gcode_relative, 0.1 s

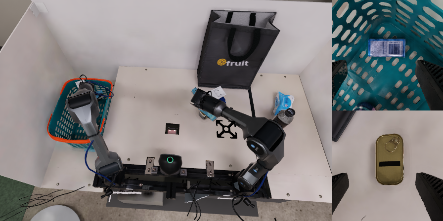R 319 -116 256, 43 -24 -87, -79 -57 -23, 92. L 394 527 96, 22 33 -92, 61 -78 -13, 94. Camera -197 44 1093, 50 3 -87, 6 -100 0

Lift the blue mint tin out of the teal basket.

T1 G91 G1 X-0.6 Y0.0 Z0.4 A-0.1 B0.2 C-0.1 S92.9
T2 G91 G1 X0.0 Y0.0 Z0.0 A0.0 B0.0 C0.0 S94.3
